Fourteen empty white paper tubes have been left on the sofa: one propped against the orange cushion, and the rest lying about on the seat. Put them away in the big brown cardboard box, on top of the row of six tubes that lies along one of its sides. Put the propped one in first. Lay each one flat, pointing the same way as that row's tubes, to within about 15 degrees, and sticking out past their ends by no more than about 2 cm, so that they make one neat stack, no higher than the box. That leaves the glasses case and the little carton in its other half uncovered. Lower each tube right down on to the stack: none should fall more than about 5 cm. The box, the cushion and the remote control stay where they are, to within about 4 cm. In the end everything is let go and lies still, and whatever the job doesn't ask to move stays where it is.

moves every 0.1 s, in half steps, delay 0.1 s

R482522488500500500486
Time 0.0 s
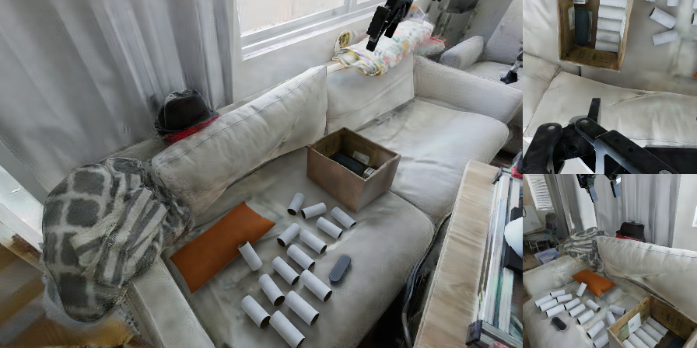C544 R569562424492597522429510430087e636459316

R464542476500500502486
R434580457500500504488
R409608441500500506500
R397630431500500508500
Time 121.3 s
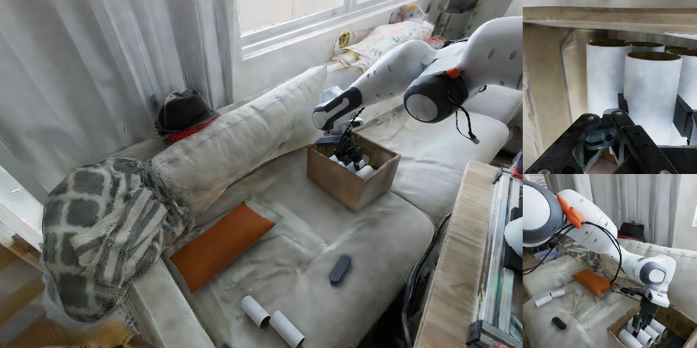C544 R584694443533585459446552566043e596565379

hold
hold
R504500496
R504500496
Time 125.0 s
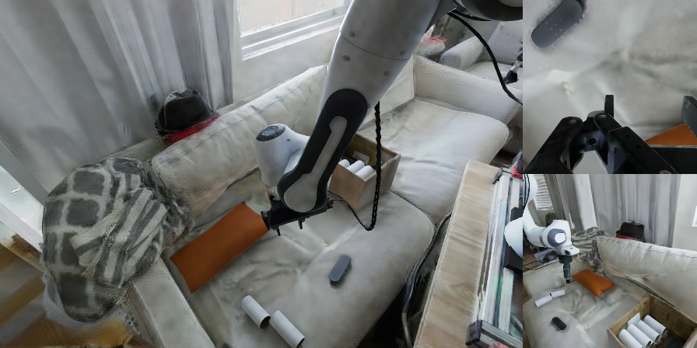C544 R505669347512599492405509470065e562510336

R397586393498454518500
R391602397496458518500
R393622405496462516500
R393638411496464516500
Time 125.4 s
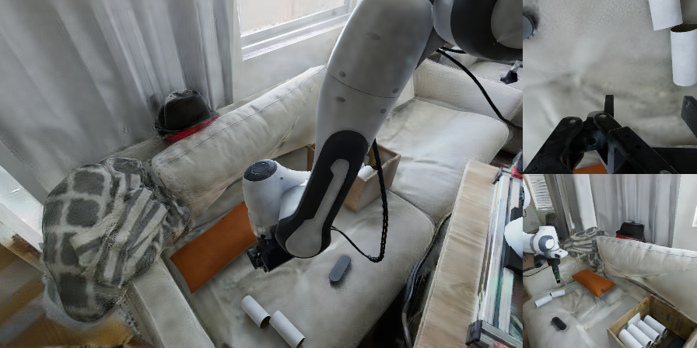C544 R491680322505599490416498446065e556523328

R407650433498470514500
R417656451500476514500
R436642479500486510500
R450624501502492508500
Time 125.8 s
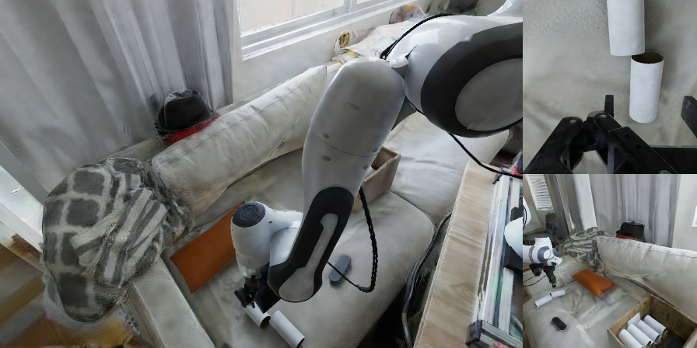C544 R484697310501599489424494435065e553540323

R460588516502496506500
R466556526
R472534528
R478522526
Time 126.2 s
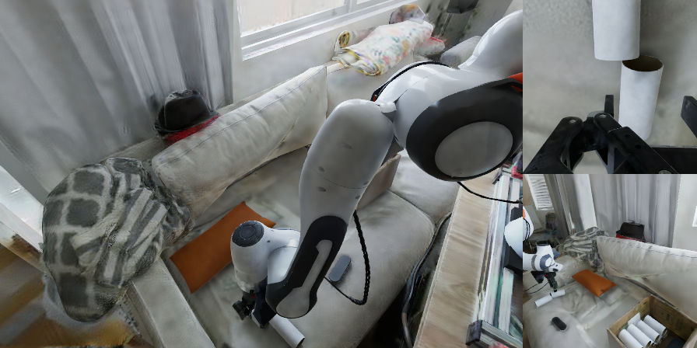C544 R481704309499599489425492434065e553549322

R484520524
R490520524
R490518522
R490512522
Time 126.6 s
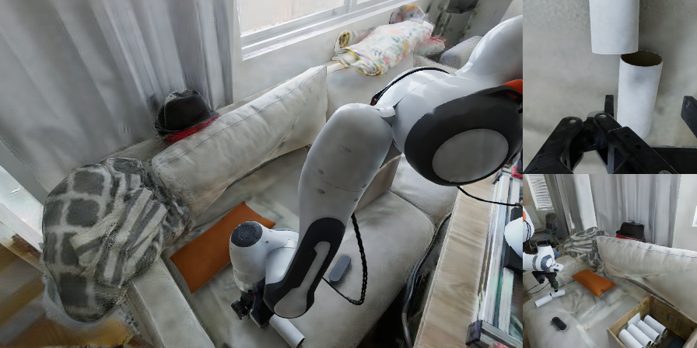C544 R481706310499599489425492434065e554552322

R488504516
R490498508
R494496502
R500496498
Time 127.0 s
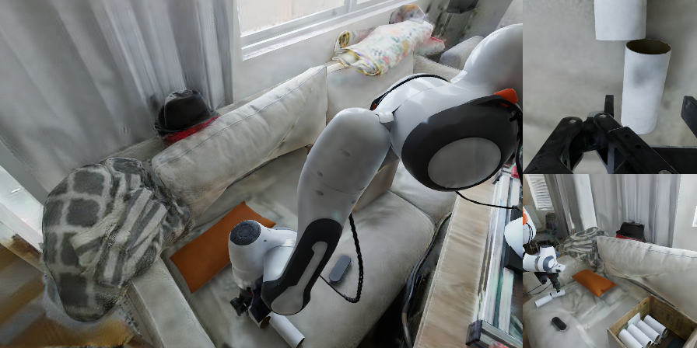C544 R479707313499599490425492434065e554554322

R502496496
R504498496
R504498496
R504498496
R504498496
R504498498
R504498498
R504498500
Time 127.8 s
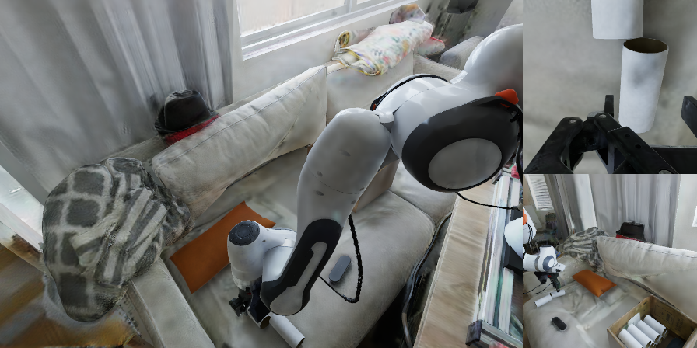C544 R479707312499599490425492434065e554554322

R504498500
R504498500
R502498502
R502496502
R500496502
R500496502
R498520498
R496546494
R496564492
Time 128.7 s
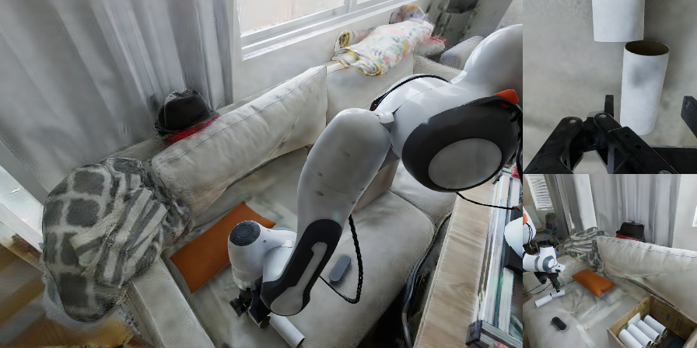C544 R480708312500599489425493435065e555557322

R490580492
R484572494
R480560498
R480540500500500504460
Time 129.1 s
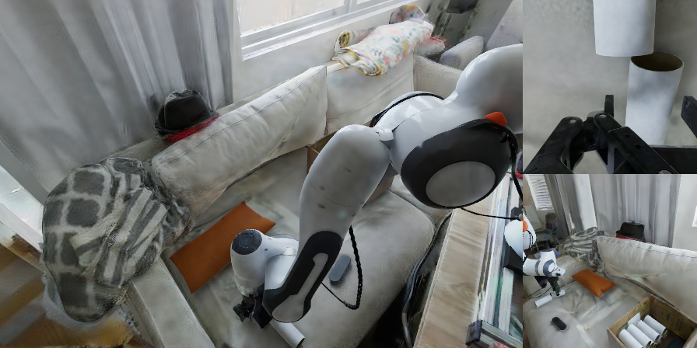C544 R481716311501599489425493434065e556562321

R480526502500500504460
R482518502500500502460
R484514502500500502460
R490484504500500502460
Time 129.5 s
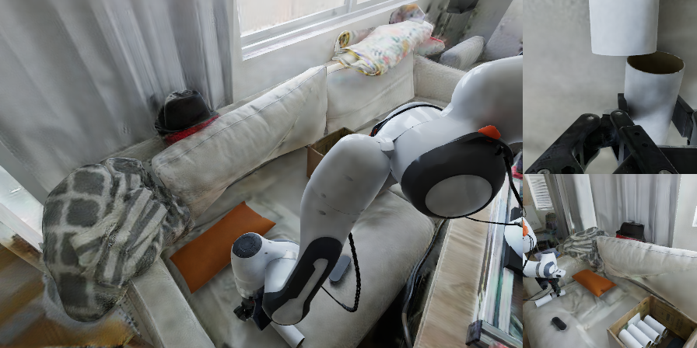C544 R480717311500599490425493434043e556565320

R496456508500500502460
R506410528502504500460
R518368546502510500490
R543344582504518496490
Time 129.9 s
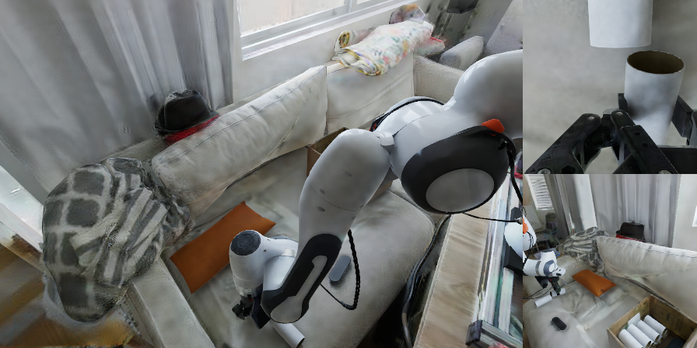C544 R479709314499600491424493435043e555554322

R565332609506526492490e494292544
R589344631508534490490e508302546
R603356641508538490490
R613376643508542488490
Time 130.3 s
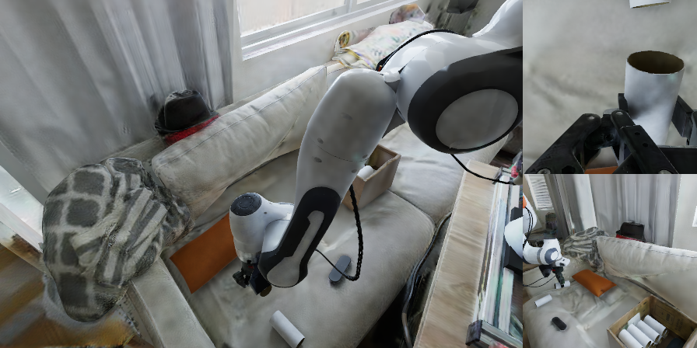C544 R485691332502600494416499445043e554536328

R615390643508544488490
R613402643510548488490
R611408639510550486490
R611410633508552486490
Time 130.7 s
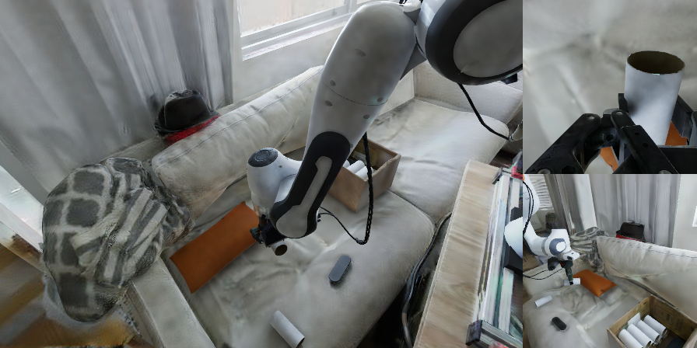C544 R503676360509600500405508468043e559518335

R611410629508552484490
R615414625508554484490
R619420625508554484490
R621432625508556484490
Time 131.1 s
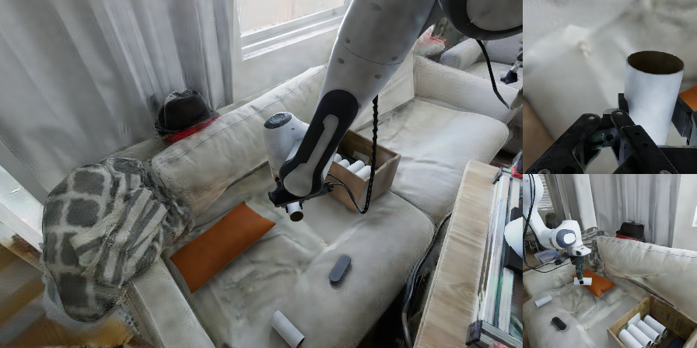C544 R518667380517599501402517492043e564509339

R621442627506556484490
R619454629506556482490
R615460633506554482490
R609468637506554482490
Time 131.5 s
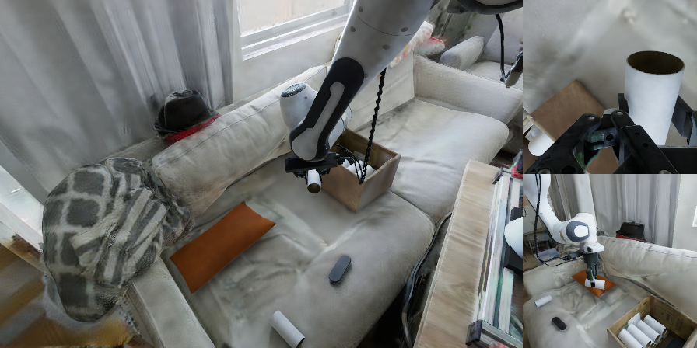C544 R538659401527596499406526520043e569505345

R601476643506552484490
R596486651504550484490
R594500657504548484490
R592520663504546482490
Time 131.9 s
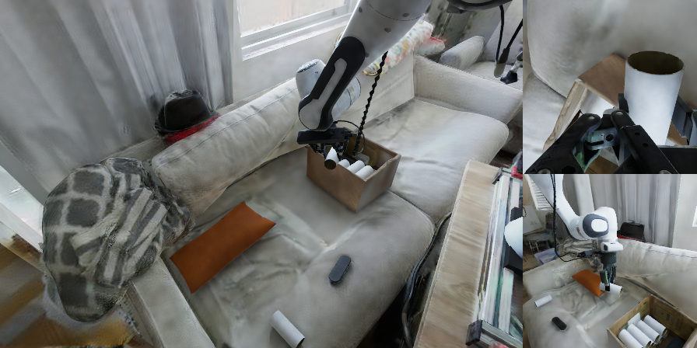C544 R557653423534594493416534543043e573507354

R590536665504544482490
R574564655504538484490
R557588643504534486490
R533618612504528486490
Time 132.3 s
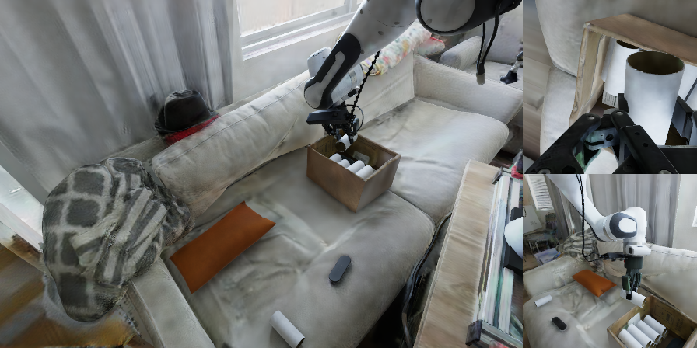C544 R572656444538591485430539560043e578520366

R515640588504524486490
R501654556504520488490
R490662536504518490490
R492650520504512494490
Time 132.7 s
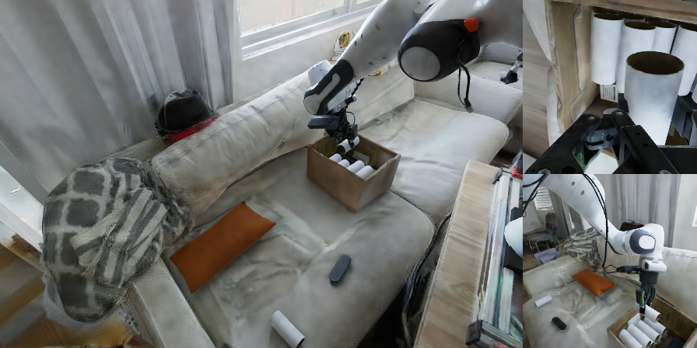C544 R576674452543588481440543567043e583543374

R494636512504508498490
R498604510504506500490
R500576512504506502490
R496546514504504504490
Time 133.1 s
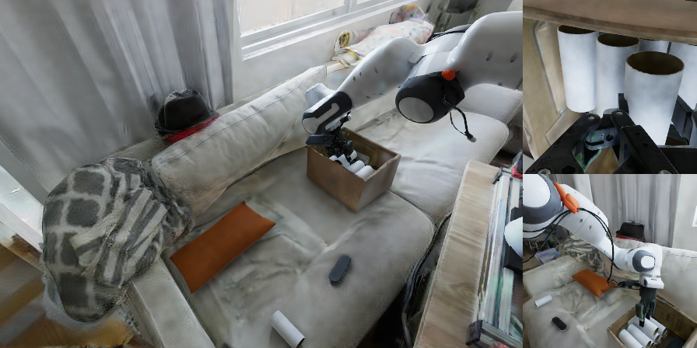C544 R577692452544587480442545568043e588563375

R496524514504504504490
R494512512502504504490
R496506510e526526506
R496508508
